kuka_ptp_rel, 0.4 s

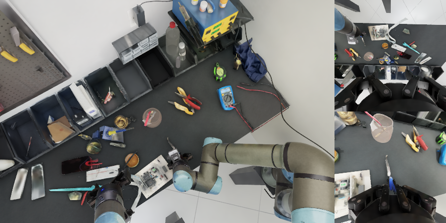R joints 136 -73 121 -144 -114 -130, 334 75 58, 35 -23 -91, -11 -97 20, 13. L joints 72 -126 111 -104 -83 -16, 379 360 432, 48 -2 -87, -1 100 -2, 87. Camera 259 194 1305, 24 -15 -96, -53 -85 0

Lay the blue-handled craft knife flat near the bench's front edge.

R: PTP_REL {A1 2.10, A2 -1.27, A3 5.81, A4 -7.12, A5 -3.23, A6 1.21}
R: GRIP(0.0)
